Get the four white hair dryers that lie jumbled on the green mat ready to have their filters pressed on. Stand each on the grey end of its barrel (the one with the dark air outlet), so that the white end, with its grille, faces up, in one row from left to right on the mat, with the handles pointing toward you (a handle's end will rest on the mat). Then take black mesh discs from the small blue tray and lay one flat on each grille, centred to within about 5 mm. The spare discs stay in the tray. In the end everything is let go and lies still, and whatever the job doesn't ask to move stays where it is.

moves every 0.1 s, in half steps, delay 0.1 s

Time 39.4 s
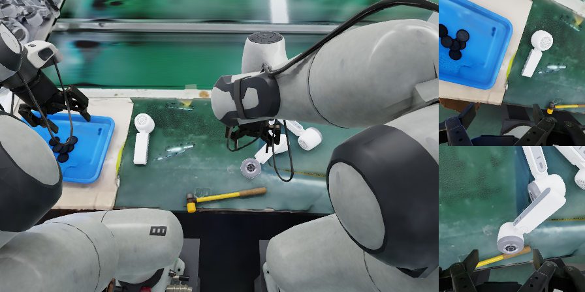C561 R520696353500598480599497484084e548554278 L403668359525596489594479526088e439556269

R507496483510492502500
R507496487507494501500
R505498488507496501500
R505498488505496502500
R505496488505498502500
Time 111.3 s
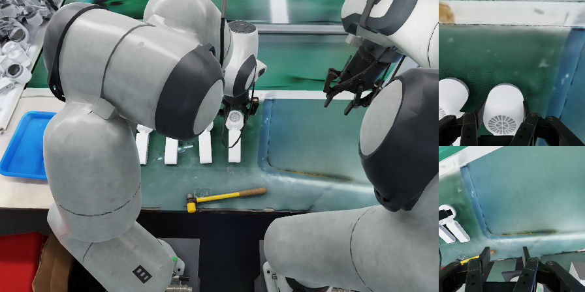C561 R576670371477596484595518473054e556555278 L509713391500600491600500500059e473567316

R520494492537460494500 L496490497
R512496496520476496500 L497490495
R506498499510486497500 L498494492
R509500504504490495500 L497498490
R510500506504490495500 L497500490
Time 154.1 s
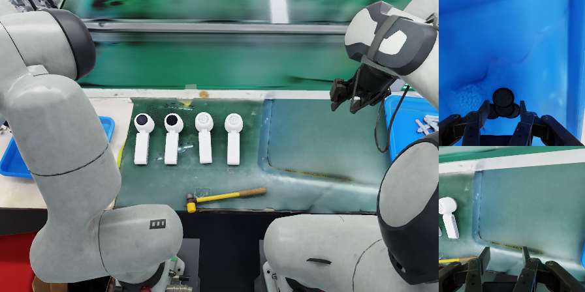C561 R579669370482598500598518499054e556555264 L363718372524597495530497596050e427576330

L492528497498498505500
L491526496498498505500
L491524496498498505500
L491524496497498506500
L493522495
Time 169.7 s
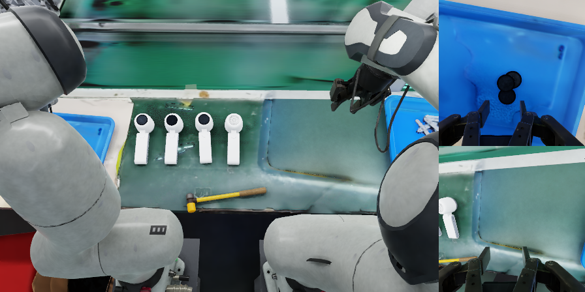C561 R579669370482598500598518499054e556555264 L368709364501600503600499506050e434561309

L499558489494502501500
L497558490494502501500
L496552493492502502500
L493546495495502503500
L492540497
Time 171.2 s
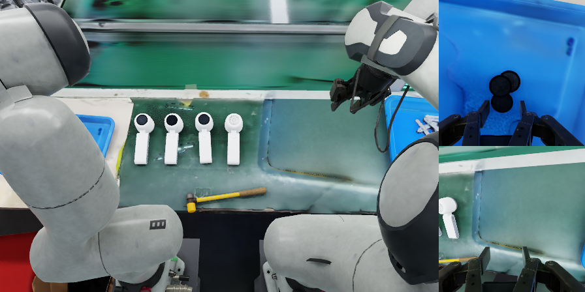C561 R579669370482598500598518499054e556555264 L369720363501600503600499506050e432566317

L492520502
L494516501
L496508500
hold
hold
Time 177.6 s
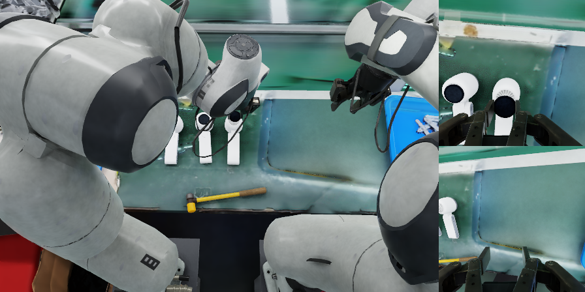C561 R579669370482598500598518499054e556555264 L509701388501598519600498506036e462559302

L497496499
L496494497
L496494497
L496494497
L496494497
L496494497
L496494497
L496494497
L495504498
L493512499
L494518501
L492524502
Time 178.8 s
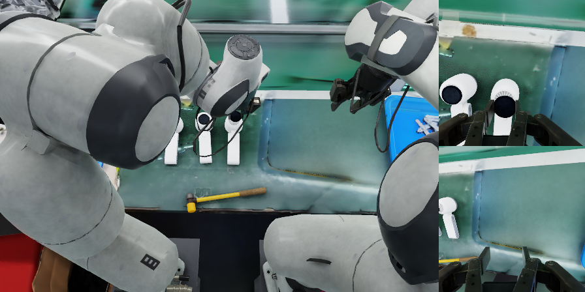C561 R579669370482598500598518499053e556555264 L509701388501598519600498506036e462559303

L491526500
L492532502
L490536503
L491538505
L491534505
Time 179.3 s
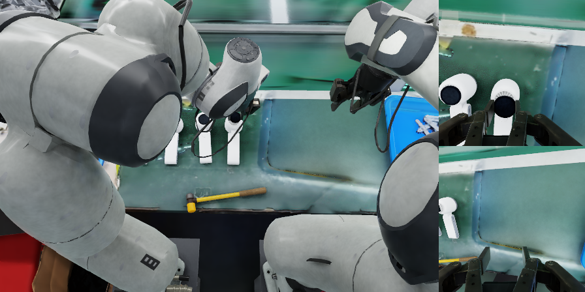C561 R579669370482598500598518499054e556555264 L509703388501598519600498506036e463559304

L493528504
L495522503
L496518505
L496516505
L497512504
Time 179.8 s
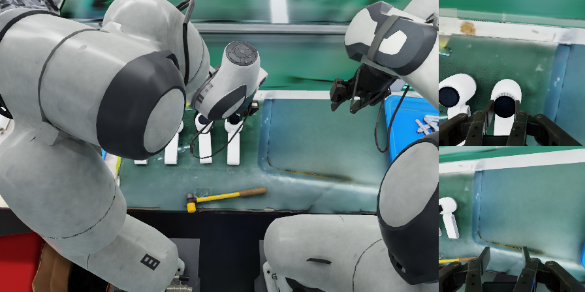C561 R579669370482598500598518499054e556555264 L508705388501598519600498506036e463560306

L499506503
hold
L502498504
L502496504
L502496504
hold
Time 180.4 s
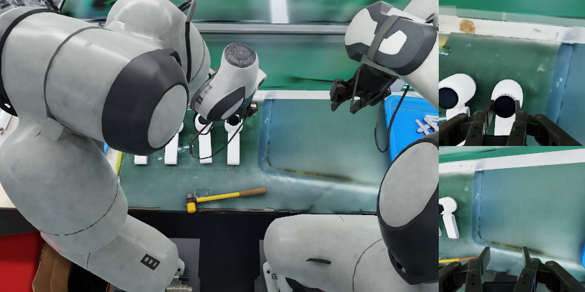C561 R579669370482598500598518499054e556555264 L508707388501598519600498506036e464561307

hold
hold
hold
hold
L499500498500500500535
L499500498500500500535
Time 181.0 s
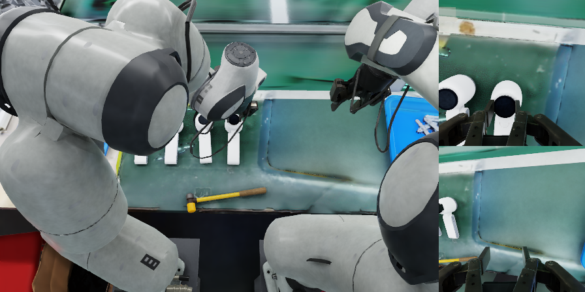C561 R579669370482598500598518499054e556555264 L508706389501598519600498506036e464561307

L499500498500500500535
L499500498500500500528
L499500498500500500515
hold
hold
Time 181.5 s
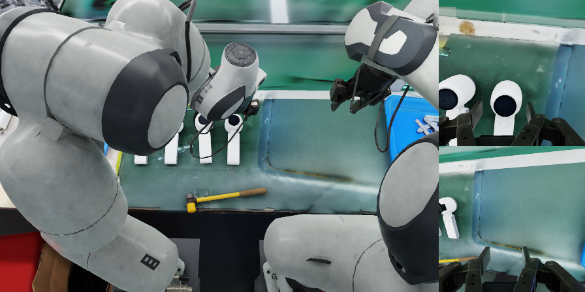C561 R579669370482598500598518499054e556555264 L508706389501598519600498506071e464561307

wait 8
L499476498
L499450498
L483412489496500500500
L468376478494500501500
L436356457487502500500
L410348437481502499500
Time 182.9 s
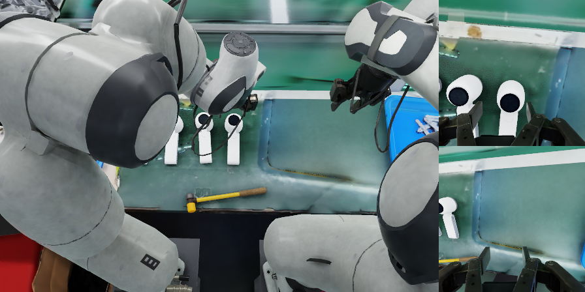C561 R579669370482598500598518499053e556555264 L505698389499599517600500507071e461558301

L394360423479502495500
L390374416478502493500
L409400421482502491500
L431420428484502491500
L466450448489502492500
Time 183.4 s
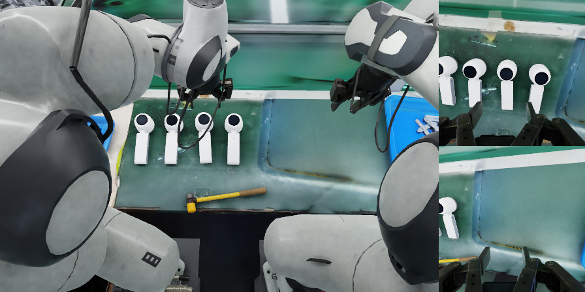C561 R579669370482598500598518499053e556555264 L485675380497600505600503507071e449554279

L492474463493502490500
L508490476495504491500
L512496480495504491500
L513496482495504491500
L514494484495502491500
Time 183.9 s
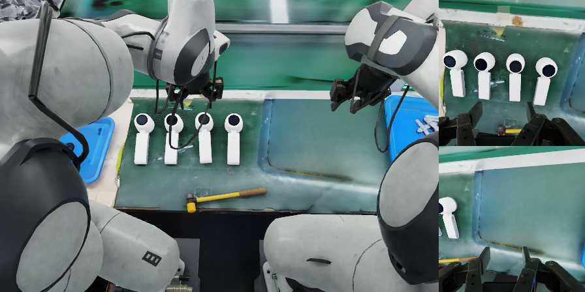C561 R579669370482598500598518499053e556555264 L481671376497600503600503507071e445555272

L510494485496502493500
L505492488
L503492492
L500494496
L498496496
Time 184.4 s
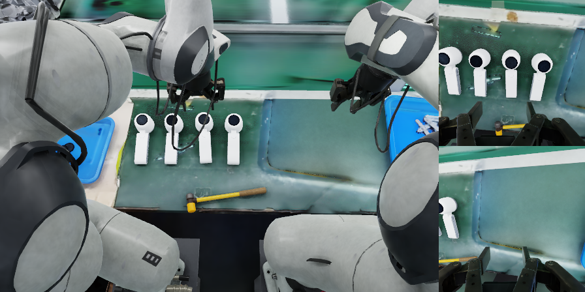C561 R579669370482598500598518499053e556555264 L483671374500600501600499506071e445555272

hold
hold
hold
hold
hold
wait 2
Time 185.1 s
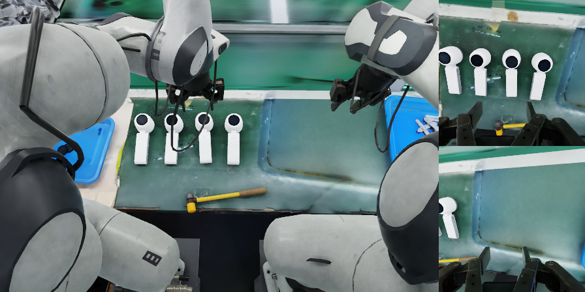C561 R579669370482598500598518499053e556555264 L483670374501600501600499506071e445555270

hold
hold
hold
hold
hold
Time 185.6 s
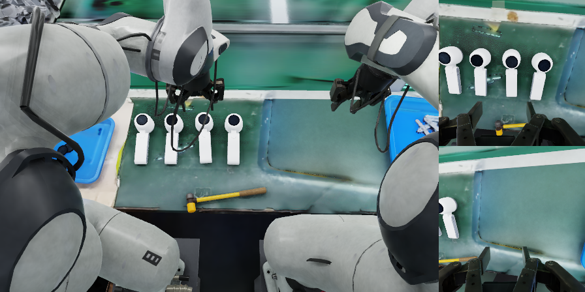C561 R579669370482598500598518499053e556555264 L483670374501600501600499506071e445555270

hold
hold
hold
hold
hold
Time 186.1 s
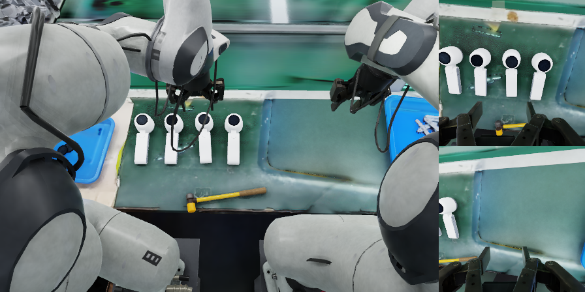C561 R579669370482598500598518499053e556555264 L483670374501600501600499506071e445555270

hold
hold
hold
hold
hold
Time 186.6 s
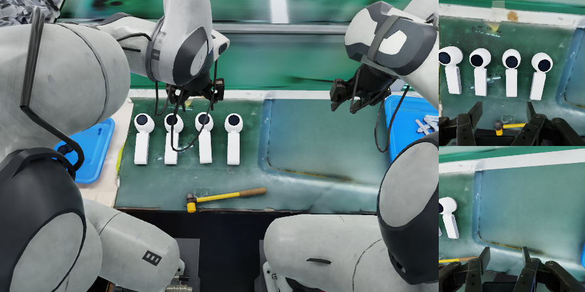C561 R579669370482598500598518499053e556555264 L483670374501600501600499506071e445555270

done
